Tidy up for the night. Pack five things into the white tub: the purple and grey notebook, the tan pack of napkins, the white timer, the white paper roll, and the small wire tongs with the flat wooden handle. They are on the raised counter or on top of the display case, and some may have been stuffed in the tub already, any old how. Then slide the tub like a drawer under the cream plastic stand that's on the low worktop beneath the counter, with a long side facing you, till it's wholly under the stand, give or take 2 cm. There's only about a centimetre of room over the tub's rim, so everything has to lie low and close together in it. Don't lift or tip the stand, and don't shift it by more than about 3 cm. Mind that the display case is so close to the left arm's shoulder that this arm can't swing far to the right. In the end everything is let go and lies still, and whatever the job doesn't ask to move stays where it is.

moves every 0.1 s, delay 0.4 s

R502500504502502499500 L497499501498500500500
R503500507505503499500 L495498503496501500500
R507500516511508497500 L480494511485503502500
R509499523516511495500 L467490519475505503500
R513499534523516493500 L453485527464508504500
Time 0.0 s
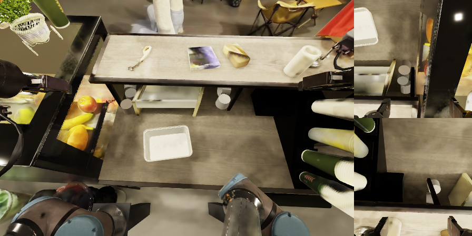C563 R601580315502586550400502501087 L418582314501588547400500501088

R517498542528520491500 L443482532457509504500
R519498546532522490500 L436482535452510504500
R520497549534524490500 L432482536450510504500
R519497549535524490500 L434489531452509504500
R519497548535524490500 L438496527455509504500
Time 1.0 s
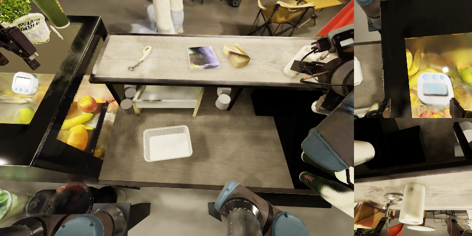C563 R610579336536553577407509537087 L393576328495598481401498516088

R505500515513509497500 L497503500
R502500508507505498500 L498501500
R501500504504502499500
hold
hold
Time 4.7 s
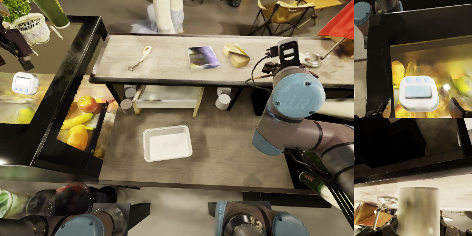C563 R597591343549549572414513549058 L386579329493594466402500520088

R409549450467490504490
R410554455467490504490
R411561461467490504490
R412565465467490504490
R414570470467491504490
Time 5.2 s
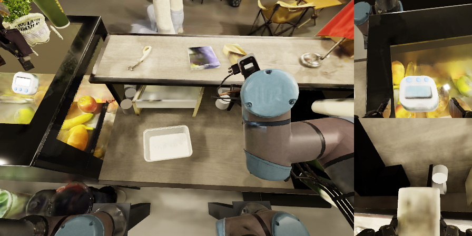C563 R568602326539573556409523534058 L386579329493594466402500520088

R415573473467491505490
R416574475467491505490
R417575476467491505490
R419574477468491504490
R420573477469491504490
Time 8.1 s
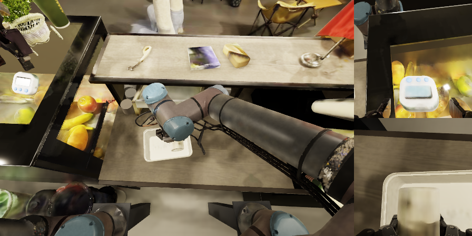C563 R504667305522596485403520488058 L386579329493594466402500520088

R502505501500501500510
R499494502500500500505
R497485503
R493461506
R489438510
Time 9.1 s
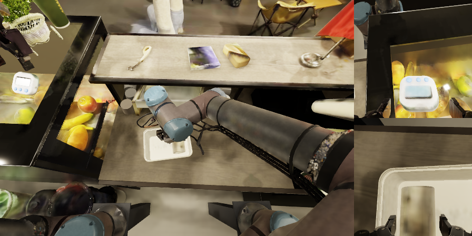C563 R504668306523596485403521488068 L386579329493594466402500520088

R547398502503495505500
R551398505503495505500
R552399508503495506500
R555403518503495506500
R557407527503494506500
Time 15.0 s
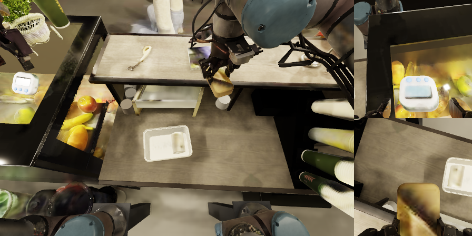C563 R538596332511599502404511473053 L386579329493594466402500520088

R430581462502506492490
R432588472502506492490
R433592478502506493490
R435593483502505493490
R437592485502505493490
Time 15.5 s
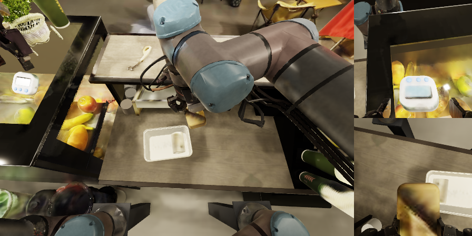C563 R516611311520598503404520479053 L386579329493594466402500520088

R446581488502504494490
R453569490502504495490
R468548492501503496490
R480531495501502498490
R489516498
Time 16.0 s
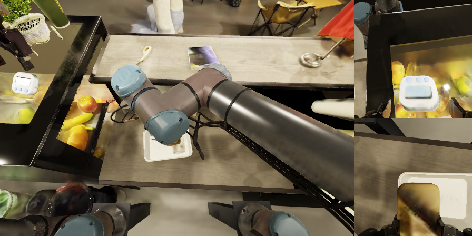C563 R496638305527596503405527486053 L386579329493594466402500520088

R494507499
R497503500
R498501500
hold
hold
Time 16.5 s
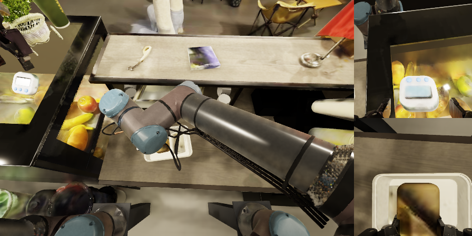C563 R487652302530595503405531489053 L386579329493594466402500520088

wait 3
R501505500
R501511500
R502526500
R504540499
R505549499
R506555499
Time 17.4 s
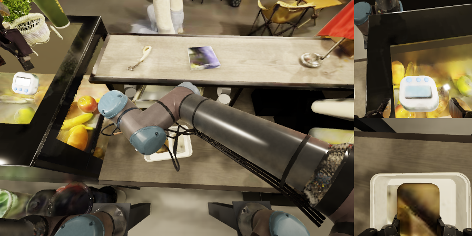C563 R486653302530595504405531489053 L386579329493594466402500520088

R511551500
R515546501
R518534501 L499506497
R521525502 L499511493500499500500
R521516502 L498522488
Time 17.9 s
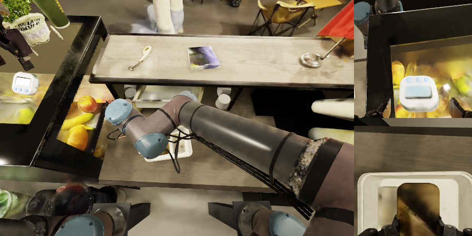C563 R487664302530595504405531489053 L386579329493594466402500520088

R521511502 L497530484
R516505501500500499515 L497530485
R511501501500499500515 L497528487
R507500500500499500515 L498520491501499500460
R504499500500500500515 L499513494501499500460
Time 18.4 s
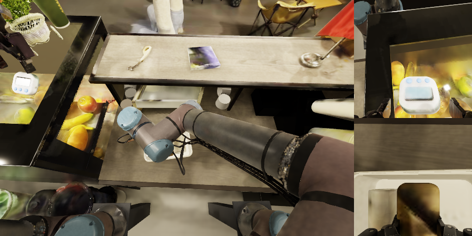C563 R492674303530595504405531489053 L386582328493594466402500519088

R500491499500500500510 L499507496501499500460
R496483499 L499503498
R490458499 L500491498500500500460
R484436500 L500481498500500500460
R492417506502500502492 L516468495500493500460
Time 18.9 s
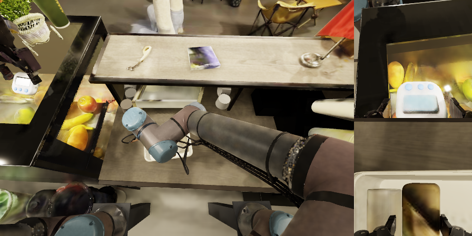C563 R495675303531595504406531488068 L385589325493594466402500519082

R502404513503500504492 L532458492500487500460
R515398520504499506492 L559467487500477500490
R525395526505499507490 L579479483500470500490
R532395532506499508500 L594491479500464500490
R535396536506499508500 L602500476500460500490
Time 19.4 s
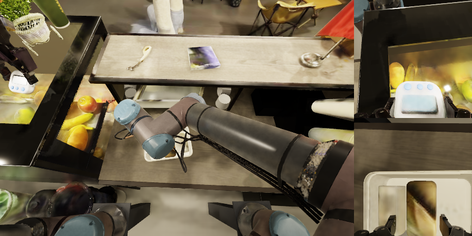C563 R492661304530595505406531489068 L386586324494594466401500517075

R538400544507499509500 L605512475499457500490
R539404551507499509500 L606520475500455500490
R540413562507499509500 L602534475500454500490
R541421572507499510500 L598545475500453499490
R540433583507499509500 L590558476500453499490
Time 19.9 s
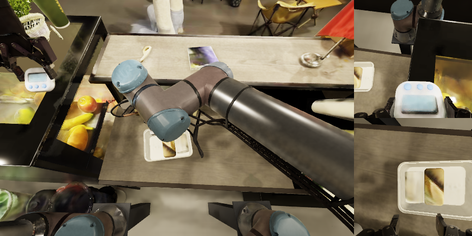C563 R499630312524597510404525489058 L409580319505594466401500486075

R540443591507499509500 L583569477500453499490
R538454598507499509500 L573579478499453499490
R537464603507499509500 L565587479499454499490
R536470606507499509500 L558593481499455499490
R536474608507499509500 L553596482500456499490
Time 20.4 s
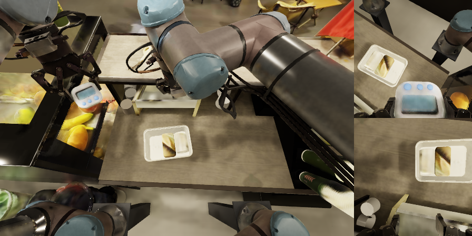C563 R510605332514598517402516490058 L439591313520594473419500441075

R535476607507499508500 L550598482500457500490
R534478605507499508500 L549599482500457500490
R530481592506499507500 L547597483500458499490
R526484580505499506500 L545595483500459499490
R519489555503500505500 L539583485500464499490
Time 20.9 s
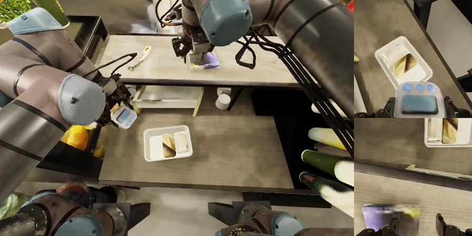C563 R520594362505597524401507489058 L459617307530594485456500410075

R512493535502500503500 L533572487500469499490
R507497519 L523550490500478500490
R504499509 L514532493500486500490
R502500504 L508517496500492500490
R502501502 L504509498500496500490
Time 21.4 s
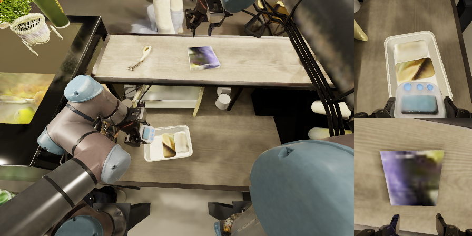C563 R528588389498595530401501489058 L473646303534594499497500400075

L502504499
L501502500
hold
hold
hold
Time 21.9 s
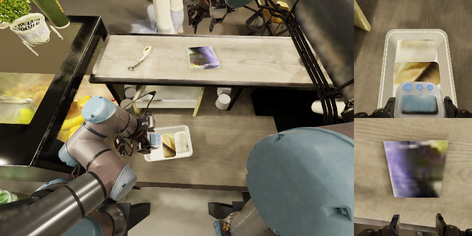C563 R530587392497595531401500489058 L478656301534594504512500401074

hold
R499507503 L499506500
R498514507 L499512500
R496531516 L498525500
R495546524 L498535500
R495553521 L498541500
R496555516 L498543500
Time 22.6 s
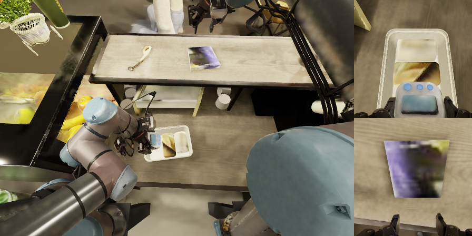C563 R530588392497595531401500489058 L478657301534594504513500401074

R498545500 L498540500
R500536486 L499536500
R503523472 L499532500
R504512462501501500500 L499529500
R505505456501502500500 L499520500500500500514
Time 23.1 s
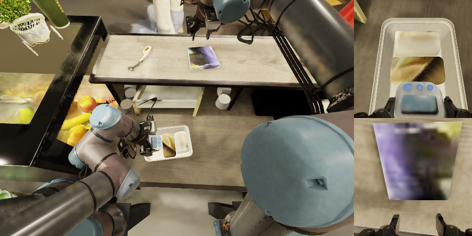C563 R529600398497595531401500489058 L478667301534594504513500401074

R506502453500503500500 L499512500500500500509
R506500452500503500500 L500506500500500500509
R506499451500504500500 L500502500500500500509
R505499451500504500500 L497493500500500500508
R505499451500504500500 L493484499
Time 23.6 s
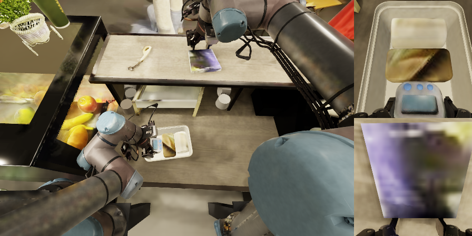C563 R530608390497595530401500490058 L478676301534594504512500401074

R504499455501503500500 L485460498
R503499459 L478438498
R502499471 L473418499500502500500
R501499481 L470404499500505500500
R500492493502504503500 L469395500500508500500
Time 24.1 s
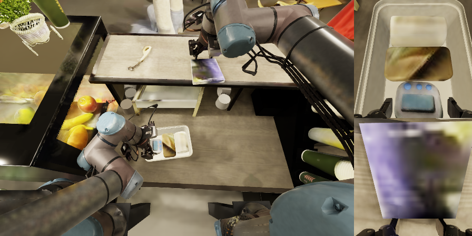C563 R532608375498595530400500493058 L477676301533594504512500401083

R499486501504506506500 L469390500500510501500
R499473506508513515492 L469387500500511501500
R499461509512519522492 L469386500500511501500
R501459490517524530492 L467386500500512501500
R502459471520528534490 L466387500500512501500
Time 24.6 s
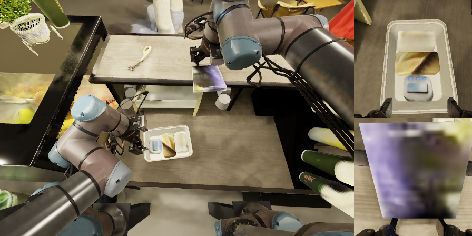C563 R533607367498595531400499495058 L470652301533594503509500400083

R504463451522531538500 L458390500500512501500
R505467436522532539500 L452394501501513501500
R505472428523533540500 L439403502501513502500
R506475424523533541500 L428412502500514502500
R506483425523533541500 L418429503500513502500
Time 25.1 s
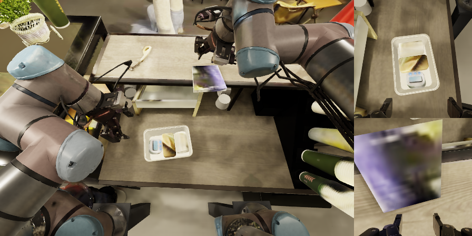C563 R533598365484588546404475514050 L460619302532595499497500400083

R506489426523532541500 L412444503500513502500
R506502432523532541500 L422462502500510501500
R506512437523531540500 L434475501500508501500
R506526448521530537500 L455485500500505500500
R505535457520527535500 L472492500500503500500
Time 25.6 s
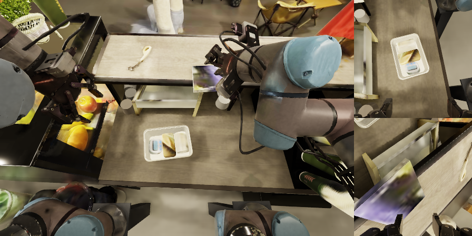C563 R535589344473564572432434532048 L442591303530595495483500401083

R504539472517523530500 L484495500
R502540484515520526500 L492498500
R501532499511514519500 L496498500
R499524510507510513500 L498499500
R499515512504506508500
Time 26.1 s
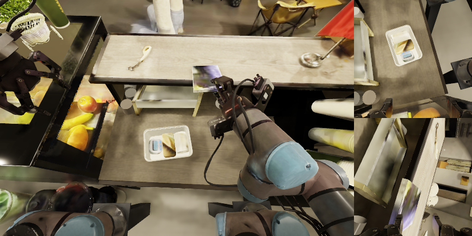C563 R536594327480535592474408529048 L424583303528596492475500403083

R499508511502503504500
R499504507
R499501505
R499499504
R499499503
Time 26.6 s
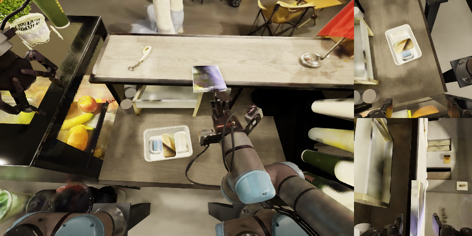C563 R537604325488522597496402522048 L423583304528596492475500403083

R499499503
R499499502
hold
hold
hold
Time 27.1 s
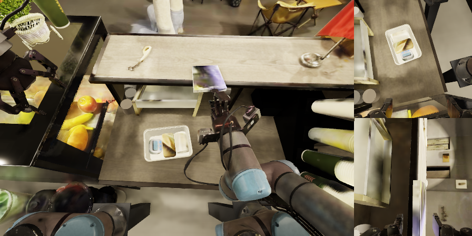C563 R536605327489521597497402521048 L422582304528596492475500403083

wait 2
R500502506
R499504513
R498506523
R497508531
R497508533
R497507532
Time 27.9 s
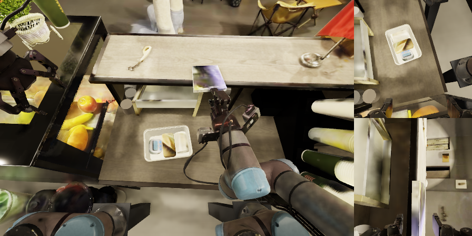C563 R536604327489521597497402521048 L423583304528596492475500403083

R498505524500500500460
R499504516500500500460
R500502509500500500460
R500501505
R500500503500500500468
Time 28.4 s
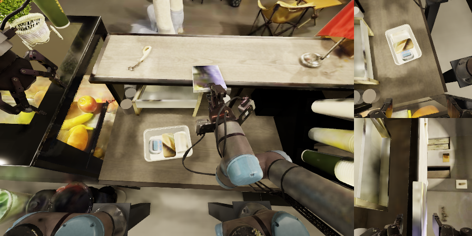C563 R535606335489521597498402521048 L423583304528596492475500403083

R500502502500500500480
R501492500500500500480
R501482498500500500480
R494470489499492500490
R486459480499484499490
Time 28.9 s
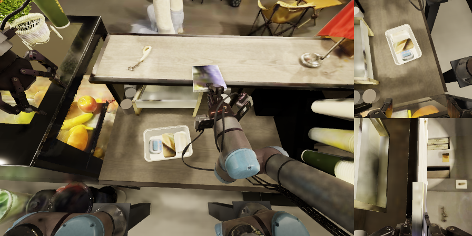C563 R535607338489521597498402521020 L423583304528596492475500403083

R475464471498473499482
R467472464497465498484
R460483457497457498484
R456491453496452498484
R453505452496448497490
